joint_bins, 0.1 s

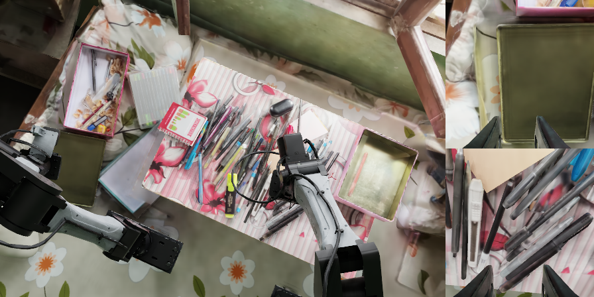R joints 32 109 65 -49 0 22, 262 -66 95, -4 -3 -100, 18 -98 2, 37. L joints 81 115 46 0 12 67, 94 578 20, 26 30 -92, 24 -94 -24, 27. Camera 111 49 1126, 18 8 -98, 40 -92 0

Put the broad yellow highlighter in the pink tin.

143 127 125 130 128 137 98 128 128 128 128 128 128 73
